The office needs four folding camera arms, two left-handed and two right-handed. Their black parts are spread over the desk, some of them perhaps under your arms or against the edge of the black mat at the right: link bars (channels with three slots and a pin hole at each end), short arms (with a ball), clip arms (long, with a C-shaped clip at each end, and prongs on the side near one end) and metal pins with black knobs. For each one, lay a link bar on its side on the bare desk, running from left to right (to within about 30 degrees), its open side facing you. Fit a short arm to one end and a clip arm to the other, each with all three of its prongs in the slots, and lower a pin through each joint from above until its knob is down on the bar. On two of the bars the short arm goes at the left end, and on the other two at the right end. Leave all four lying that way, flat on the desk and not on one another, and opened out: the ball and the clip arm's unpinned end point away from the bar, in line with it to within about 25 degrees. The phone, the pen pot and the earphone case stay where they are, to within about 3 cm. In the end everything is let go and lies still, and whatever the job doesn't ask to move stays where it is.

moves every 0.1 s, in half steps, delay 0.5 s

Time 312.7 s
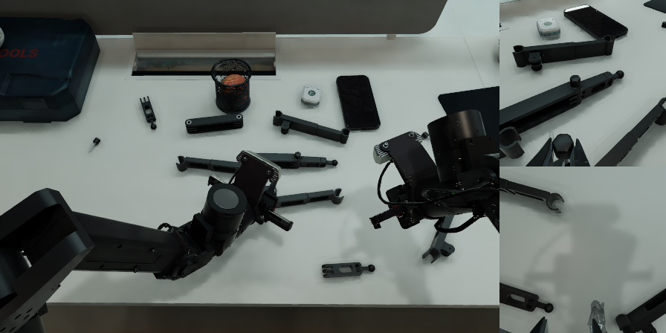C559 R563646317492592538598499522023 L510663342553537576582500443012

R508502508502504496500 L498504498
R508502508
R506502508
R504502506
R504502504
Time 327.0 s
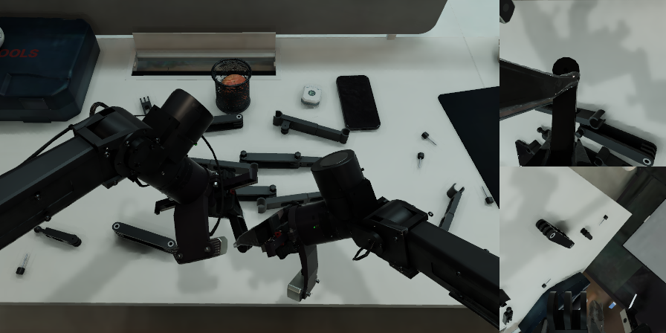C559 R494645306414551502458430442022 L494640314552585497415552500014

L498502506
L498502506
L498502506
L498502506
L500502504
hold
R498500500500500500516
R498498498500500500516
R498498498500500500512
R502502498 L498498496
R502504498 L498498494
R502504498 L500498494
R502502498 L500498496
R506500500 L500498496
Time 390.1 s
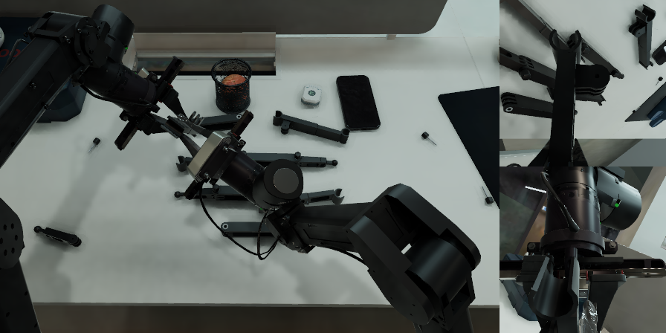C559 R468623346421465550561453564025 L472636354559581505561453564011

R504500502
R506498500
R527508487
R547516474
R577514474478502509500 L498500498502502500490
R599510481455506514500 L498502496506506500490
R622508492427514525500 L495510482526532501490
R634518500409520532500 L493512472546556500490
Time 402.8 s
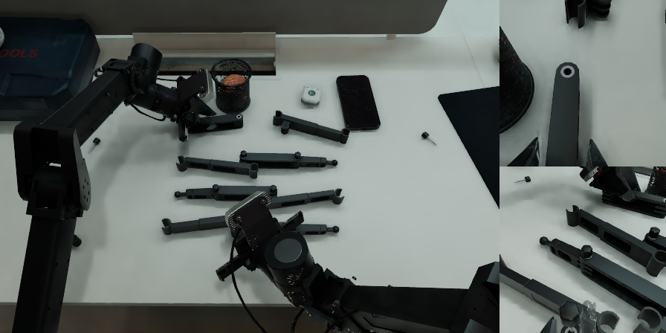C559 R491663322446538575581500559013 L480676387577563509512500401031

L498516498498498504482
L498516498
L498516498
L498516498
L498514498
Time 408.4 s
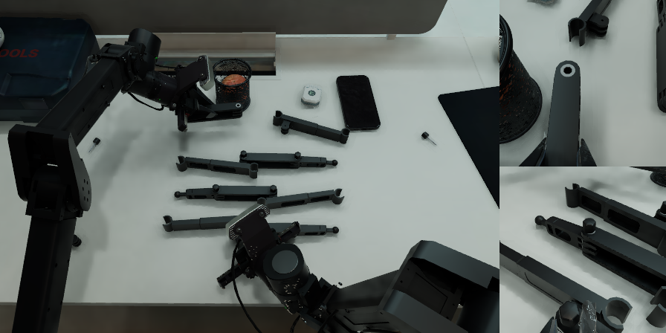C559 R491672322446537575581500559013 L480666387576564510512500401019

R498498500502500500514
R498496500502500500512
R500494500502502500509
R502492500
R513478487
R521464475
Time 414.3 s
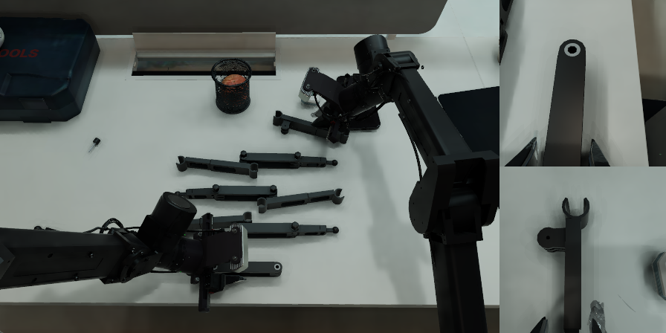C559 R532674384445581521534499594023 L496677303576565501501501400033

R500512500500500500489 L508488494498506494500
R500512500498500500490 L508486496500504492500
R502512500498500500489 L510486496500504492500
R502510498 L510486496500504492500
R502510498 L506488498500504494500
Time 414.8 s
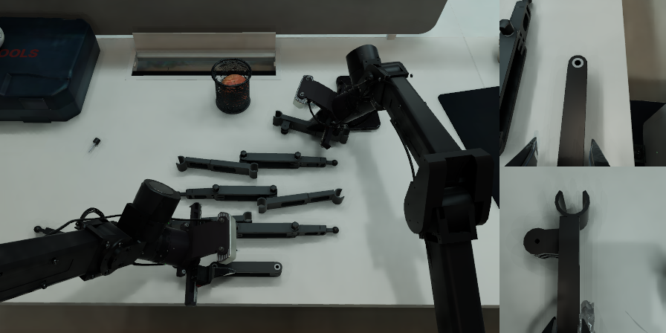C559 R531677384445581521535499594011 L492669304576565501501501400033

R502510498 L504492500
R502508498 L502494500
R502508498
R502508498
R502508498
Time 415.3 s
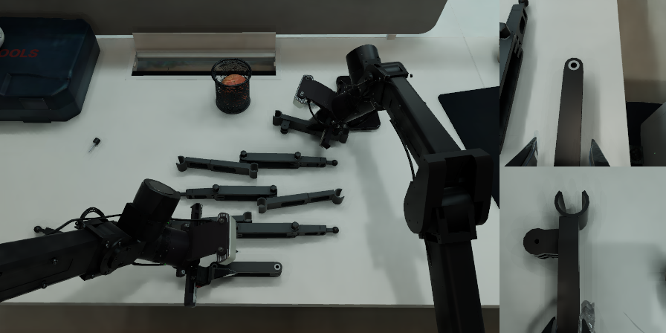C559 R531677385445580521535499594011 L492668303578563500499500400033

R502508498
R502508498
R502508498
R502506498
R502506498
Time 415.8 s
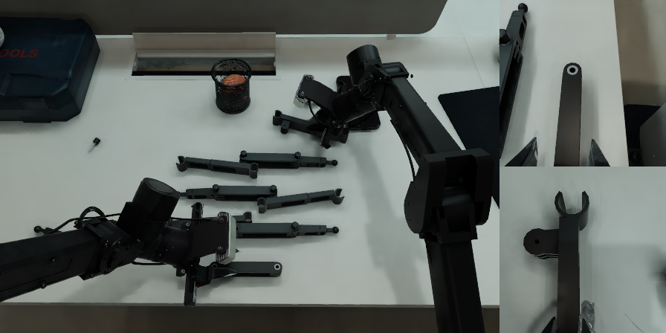C559 R531677385444580521535499594011 L493667303578562499499501400033

R502508498
R502508498
R500506498
R500492498 L485496517498492504500
R502478498 L467492534496484508500
R502452496 L433488565493470516500
R502426492 L406486586489458525500
R497412476 L388492595485452529500
R494416462504496506490 L386498591483454529500
R493422442506492506490 L384506589481454529495
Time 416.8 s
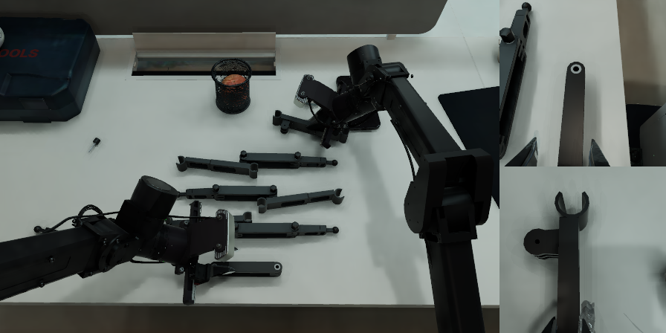C559 R531677385444580521535500594011 L490666306578563502503500400033

R493424432510492508490 L384510589481452529495
R492428414510490508490 L384514591481452527495
R492430404510488508490 L384516591479452527500
R491440390510486510490 L384520591479452525500
R491452382508486510490 L384524589479452525500
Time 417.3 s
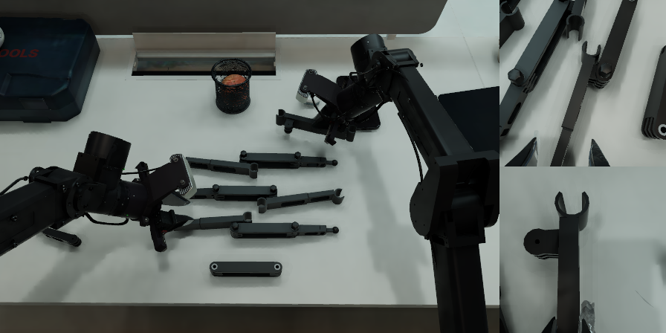C559 R532667376447583517535503594011 L466662330561577521539494408032

R490468374508486510490 L386528587477452523500
R490482370508486510490 L386530587477452523500
R490500372508486510490 L390536583477452523500
R490514374508486510490 L391540577479454521500
R489526386508488510490 L416536554481464517500
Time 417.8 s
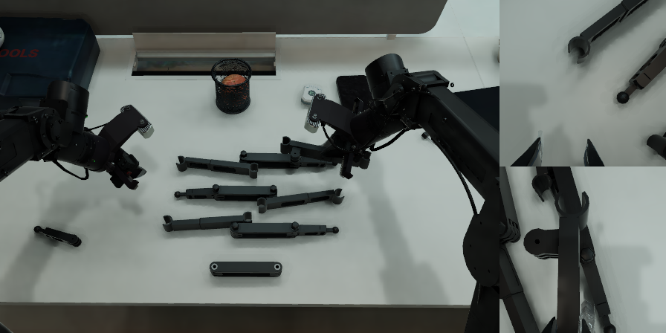C559 R534659349446583513528503596011 L439664354535589528571494430028

R489532398509488512490 L437528533485472513500
R489530440508492510490 L468516511490486508500
R487524477506496508490 L486508499494494504500
R478518505508498510490 L494504494496496504500
R476522509506498508490 L496504496
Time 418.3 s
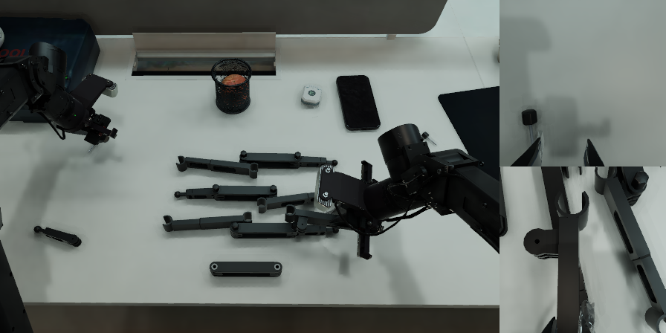C559 R534666315444583508519503598011 L415671376512597523591498459028

R472510511504498508490 L494504496
R469496513506500508490 L494504496
R476490509504500506490 L496504496
R486488507 L498504498
R492488504
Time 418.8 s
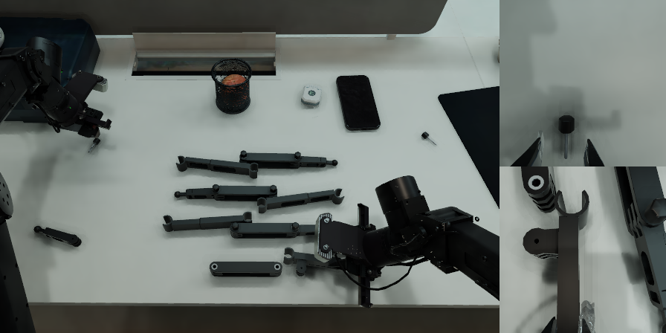C559 R533677305443582507515502599011 L412673378509598520593499465028

R492490504
R492490504
R492488504
R494490504
R494490504
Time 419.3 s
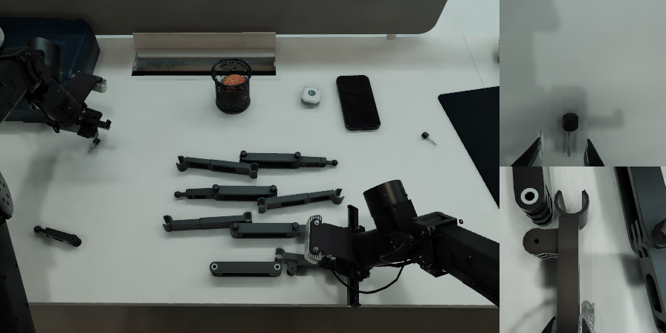C559 R530677306442581508514500599011 L411673378507598520594500466028

R496492502
R496494500
R498496500
hold
hold
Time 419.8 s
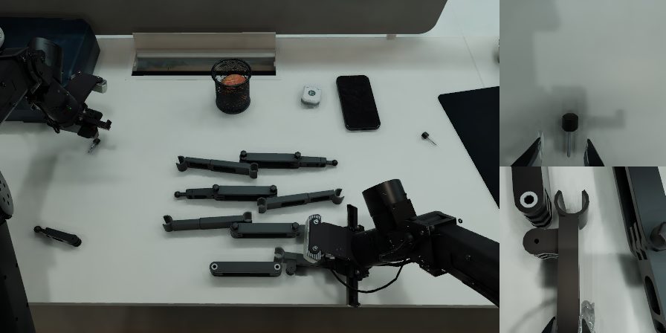C559 R529677306442581509515500599011 L411673378507598519594500466028

hold
R498500498 L502510500
R498504498 L502520502
R496504498 L504534508502500500495
R494504498 L504542510502500500495
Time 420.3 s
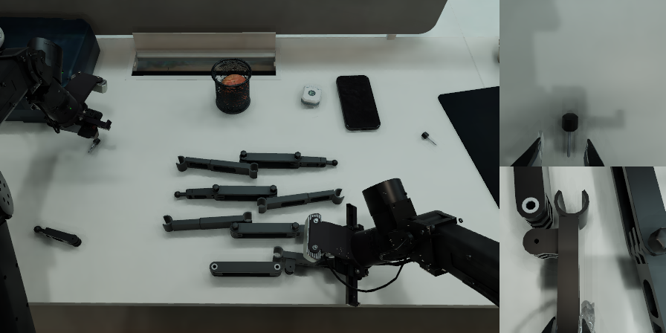C559 R529676306441580508514500599011 L411673377507598519594500466028

R490504500 L504532510502500500492
R488504501 L502520508504500500494
R494506500 L498506508504500500479
R502506502 L500504506502500500482
R498506502 L498504504500500500489
R492506502 L498504502500500500489
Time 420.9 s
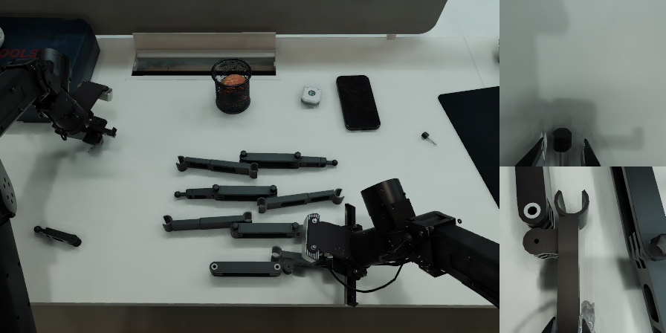C559 R527676306440580508514500599011 L412681377507598518594499466021

R496508502 L500504502502500500489
R504508504 L500502502
R498506504 L500482502
R490506502 L500462502
R486506503 L500448500
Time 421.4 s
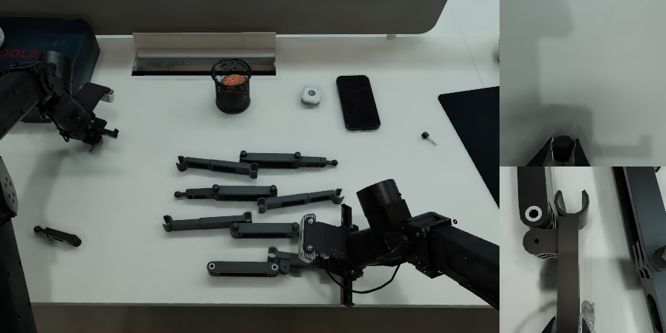C559 R525676306440579508514501599011 L412681378507598519594500466012

R484506505 L500446498
R492504506 L500460498
R498504506 L500472500
R502504506 L500482500
R502504506 L500482502
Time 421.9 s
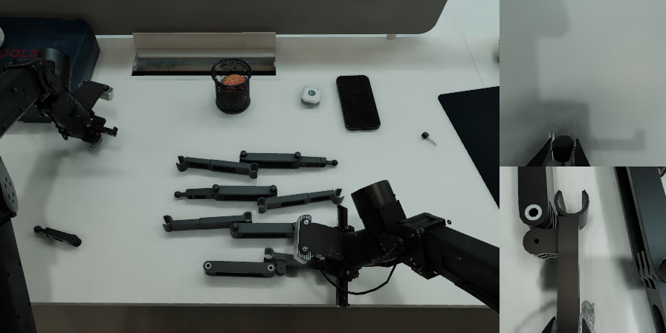C559 R524677305440579507514501599011 L412678378507598519594500466012

R502504504 L500482502
R502504504 L500484502
R502504504 L500488502
L500492502
L500496500
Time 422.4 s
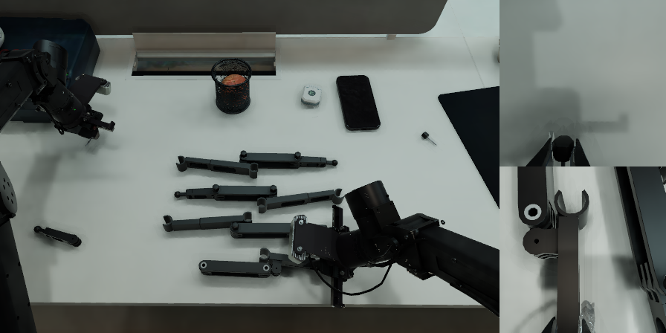C559 R522677306440579508514501599011 L412675378507598518594499466012

hold
hold
hold
hold
R504500498 L497496482498514500490
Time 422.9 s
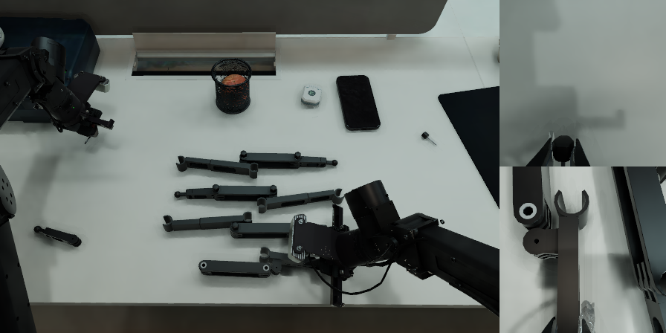C559 R522677306440580508514500599011 L412673378507598519594500466012

R508500498 L492492462498528502490
R506498492500506500490 L483498427500554502490
R505496486500510500490 L479506401500576502490
R504494490500508500490 L482514419502570502490
R498494496 L490518446504554500490
R496496498 L501530478504530498490
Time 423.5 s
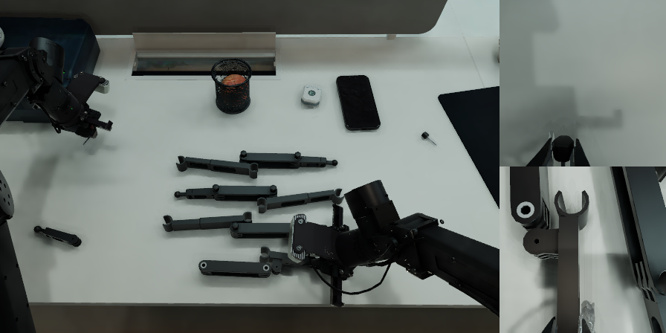C559 R523677306441580509514500599011 L411672375508598518591500459012

R498496498 L504540496502514498490
R498496498 L504536504
R498496498 L504534502
L504522500
L504514500
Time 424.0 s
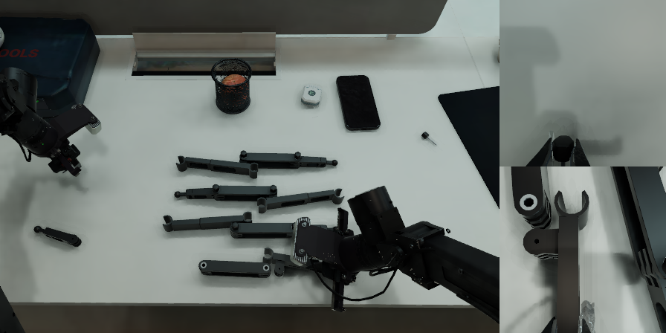C559 R524677305442581512519499598011 L407675357515598513566499425012

L504510500
L504510500
L502508498
hold
hold
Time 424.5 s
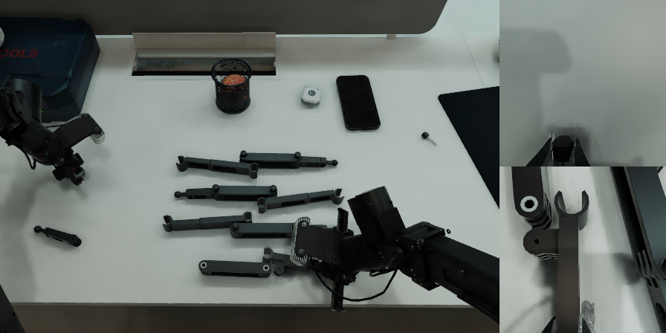C559 R524677305442580512519499598011 L407680358515598514565501424012

hold
R500502500 L500500500500500500515
R498504498 L500500500500500500515
R496504500 L500500500500500500511
R494502502 L500498500
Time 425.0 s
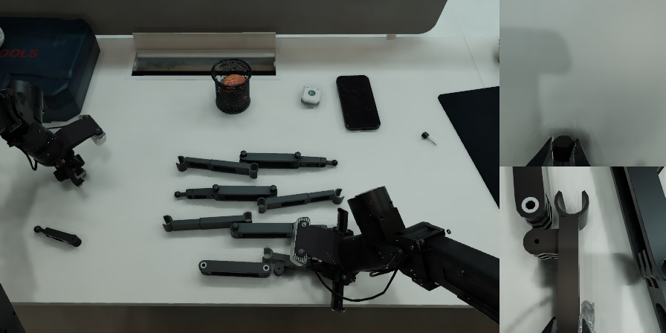C559 R524677305442580512519499598011 L408681357516598513564500423012

R492502502 L500478500
R488502505 L502458500498500502500
R494502506 L502444502485498515500
R500502508 L502438500471496525500
R498502508 L504462492460496540500
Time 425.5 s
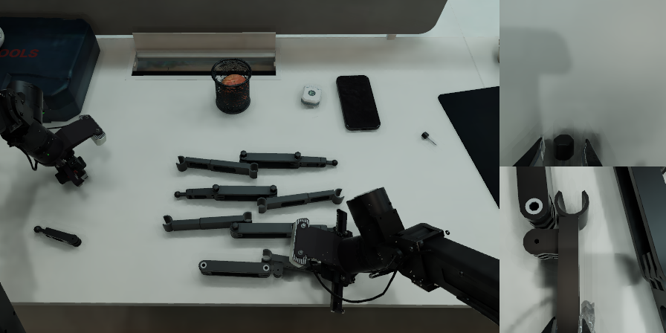C559 R523677304441580511519500598011 L408681357516598513564500423025

R492502508 L499486480450494548500
R494502506 L497508480454498552500
R500502506 L493520482460500554500
R500504506 L489514484476500537500
R496504508 L487502489489498521500
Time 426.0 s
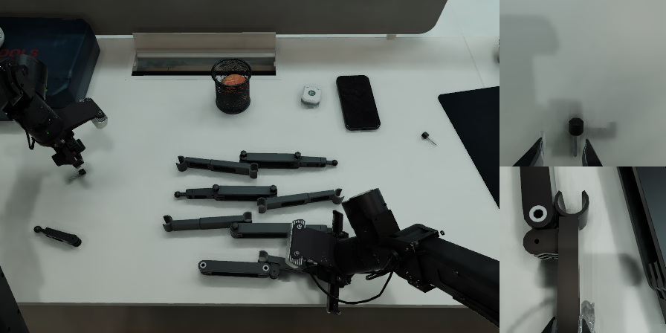C559 R521677304441580511518500598011 L409670360503600501564498423025

R498504506 L486490495498498510500
R500502506 L488492497498498506500
R502502506 L492494496
R502502506 L492494496
R502502506 L494496496
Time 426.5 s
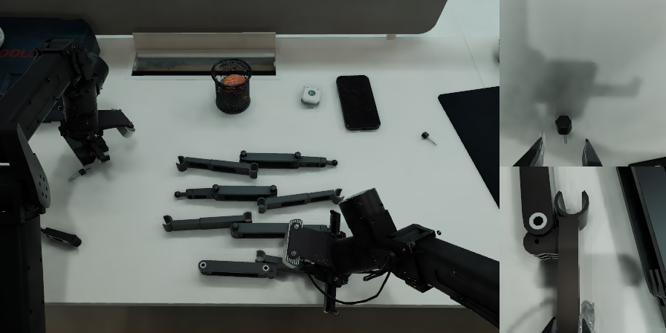C559 R520677304441580511518500598011 L411674359474594477563498423025

R502502506 L496498498
R502502504
R502502504
R502502504
R502502502
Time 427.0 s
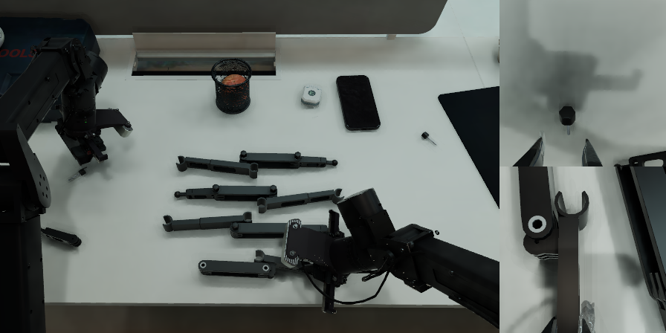C559 R520677304441580511518500598011 L409673359472593476564500423025

R504502502
R504502502
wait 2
R498502500 L498510500
R492502500 L496518498
R490502502 L494534496
R488502501 L492542498502502500500
R492502498 L494532502504502500492
R498502498 L496518506504502500492
R500502498 L500506506504502500478
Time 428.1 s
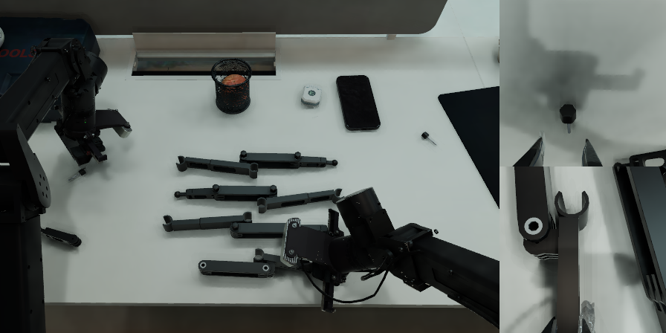C559 R519677305441580512518499598011 L409674358472593475564499423025

R500502498 L502506502502502498481
R500502496 L502504504502502498488
R500504496 L504504504502502498489
R500502498 L502504504502500498489
L502502504
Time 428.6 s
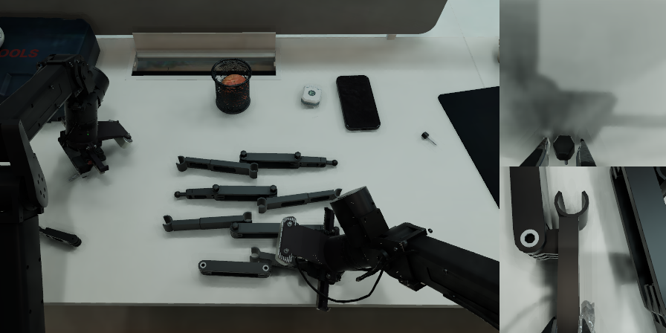C559 R518677306441580513519498598011 L407681357471592475564500423013

L504484502
R502502496 L502464502
R502502496 L502452500
L500448494
L500462494
L500478494
L500488496
L500490496
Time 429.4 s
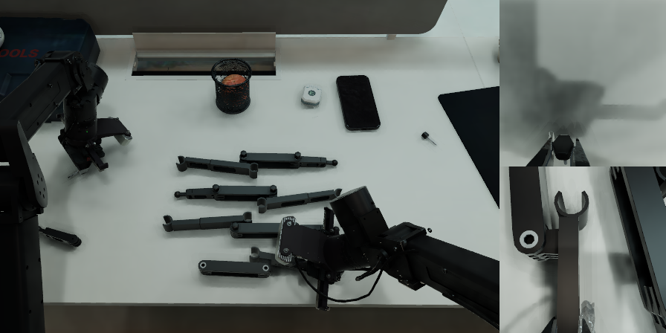C559 R518677306441580512519499598011 L407677358471593476564500423012

L500490496
L500488498
L500490498
L500494498
hold
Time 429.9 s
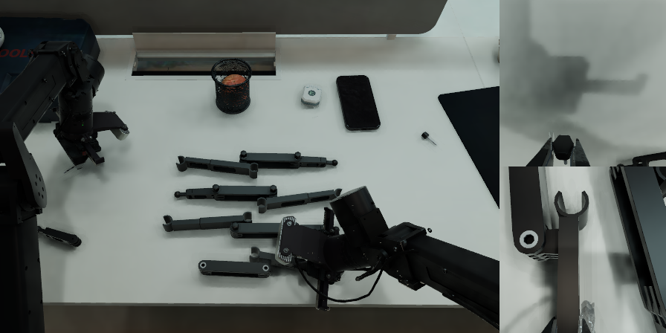C559 R518677306441580512519499598011 L407674358471593476564500423012

hold
hold
hold
hold
R500502496
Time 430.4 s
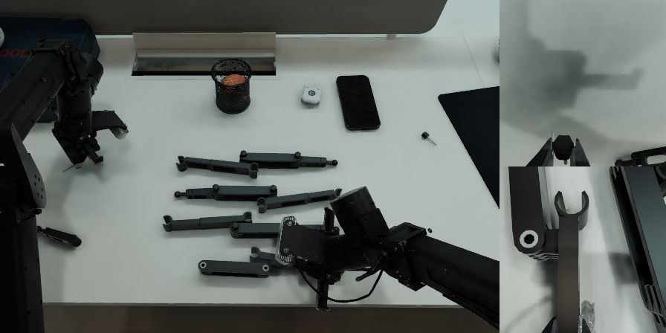C559 R518677306441580512519499598011 L407672357471593476564500423012

R500502496
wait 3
R500500498498500500514 L510496498506502502490
R500500498498500500514 L520492493510504504490
R500500500500500502511 L539484484520506509490
R489486513506498508500 L553480476529506513490
R493476512506498508500 L565476469539506512490
R498468508504498506500 L571476467545506512490
R508452502 L582476458552504506490
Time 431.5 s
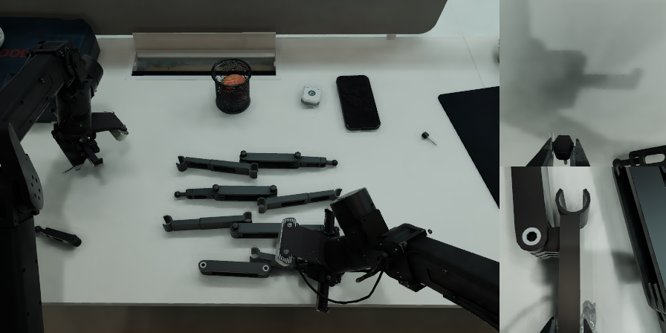C559 R519679303444582510520502598022 L409672356471593478563501422012

R516442497 L592476454560504501490
R512454495 L602474449566504493490
R508470496 L610474447569502485490
R504486496 L612478445567500473490
R498490500 L610480445562500465490
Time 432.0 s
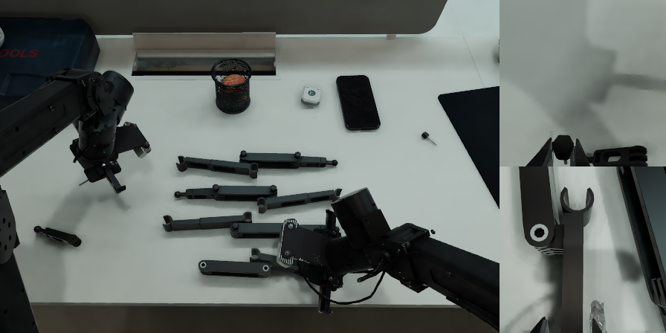C559 R519675304442581511519500598023 L425666343463593506556527421012

R496492502 L608482447556498457490
R496492502 L608484445554498452490
R496492502 L610486443548498444490
R496492502 L613488441543498436490
R498494502 L615490439535500428490
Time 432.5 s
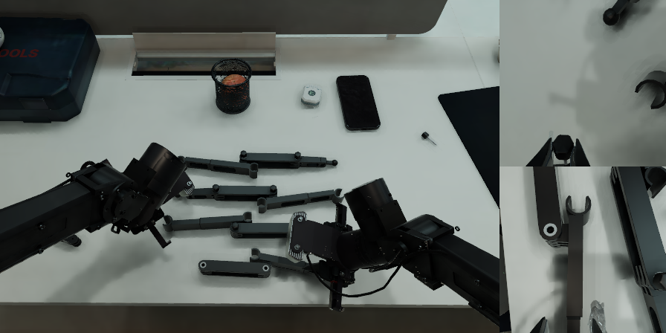C559 R522669303442581511519500598023 L451661326478582552556555438012

R498496502 L617494435529500423490
L611494439519500423490
L603496441513502425490
L584494452507502434490
L568494461503500444490
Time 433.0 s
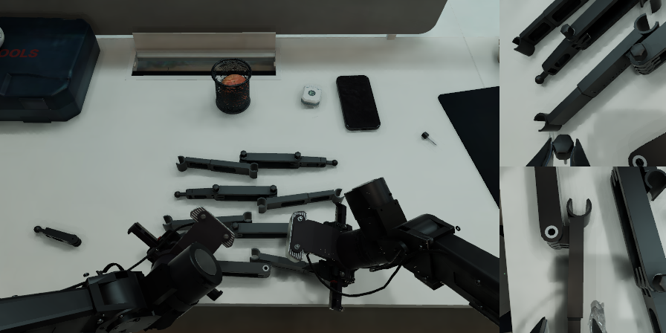C559 R521668303442580511518500598023 L477661309513562577575545451012

L541490480500498464490
L518492493501496480490
L504494502502496490490
L502498502502496494490
L502496502
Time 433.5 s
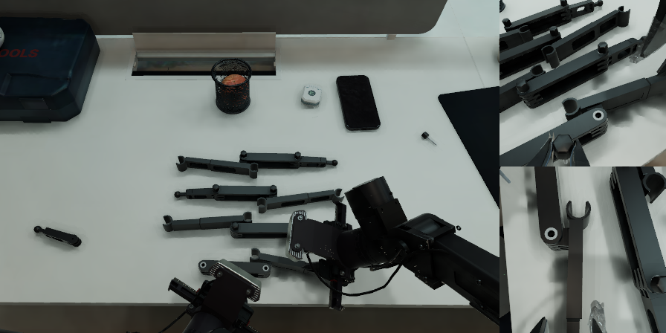C559 R521668304441580511518500598023 L499663295544542580586508449012

hold
hold
hold
hold
hold
